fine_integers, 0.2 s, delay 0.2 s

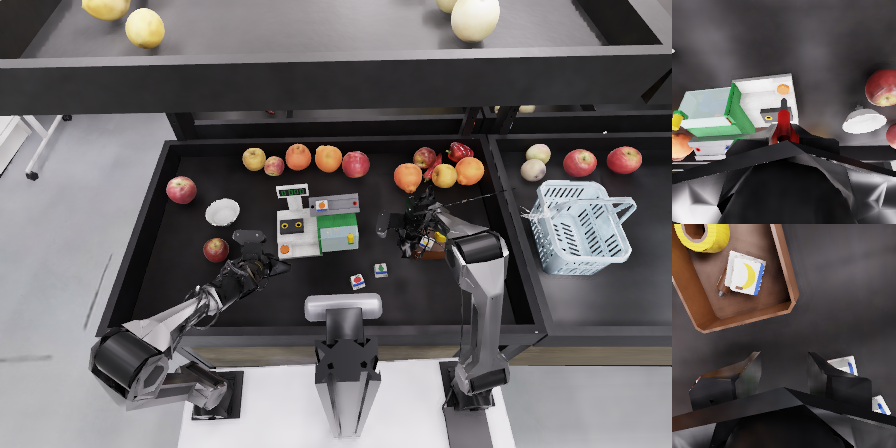R 406 -206 98, 14 1 -99, -96 25 -14, 42. L 304 180 205, 62 -7 -78, 10 100 -2, 12. Camera -160 -4 1084, 54 0 -84, -3 -100 -2
40593,-20638,9849,-18471,23865,-1184,4199,30362,17996,20508,1134,24702,-622,1239

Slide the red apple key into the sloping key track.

36779,-14619,9671,-21610,22088,-715,4285,30352,18000,20504,1150,24719,-605,0
